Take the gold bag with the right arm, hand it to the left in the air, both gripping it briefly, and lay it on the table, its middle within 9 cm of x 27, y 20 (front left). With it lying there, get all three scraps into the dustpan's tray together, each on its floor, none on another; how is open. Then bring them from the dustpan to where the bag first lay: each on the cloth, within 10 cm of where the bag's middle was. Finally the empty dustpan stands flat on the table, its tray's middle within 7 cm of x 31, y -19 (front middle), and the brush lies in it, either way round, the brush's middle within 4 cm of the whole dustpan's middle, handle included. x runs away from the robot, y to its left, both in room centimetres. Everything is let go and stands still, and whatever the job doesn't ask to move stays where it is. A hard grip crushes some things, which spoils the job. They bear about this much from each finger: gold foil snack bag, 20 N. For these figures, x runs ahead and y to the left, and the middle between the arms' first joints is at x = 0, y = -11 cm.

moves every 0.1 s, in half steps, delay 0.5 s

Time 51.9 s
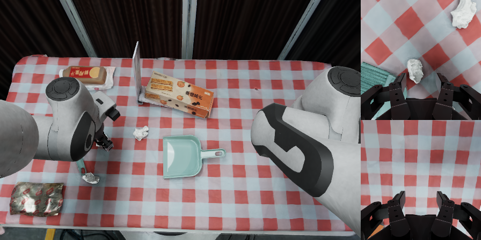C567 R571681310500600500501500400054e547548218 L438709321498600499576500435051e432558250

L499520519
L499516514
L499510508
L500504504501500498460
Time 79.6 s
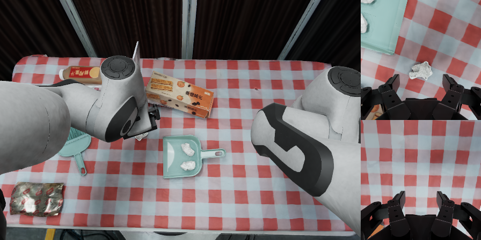C567 R571681310500600500501500400054e547548218 L470701330500600499406500467073e435560251

hold
L500522500
L499544502
L501560503
L504574506
L505574509
L506568511
L507554514
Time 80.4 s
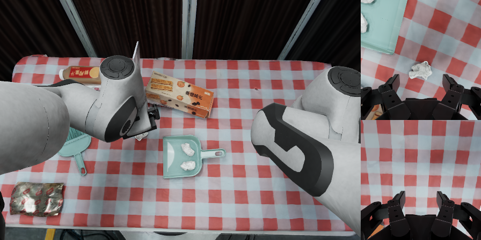C567 R571681310500600500501500400054e547548218 L469701329500600500406500466073e435560251

L509540516
L510526519
L509518521
L509516521
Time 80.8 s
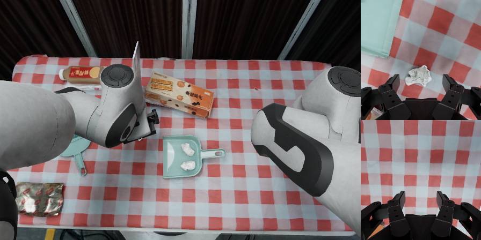C567 R571681310500600500501500400054e547548218 L469708328501600499406501466073e436562255

L510516519
L510516517
L509516516
L506514511
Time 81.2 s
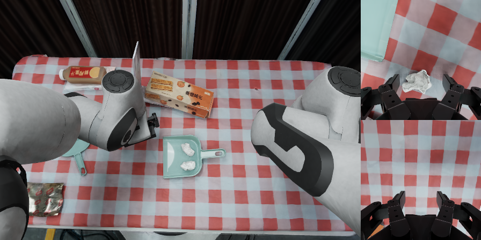C567 R571681310500600500501500400054e547548218 L468712328501600499406501466073e437564257

L501510507
L499504504500500500460
L498498499500498500460
L496494499500498500460
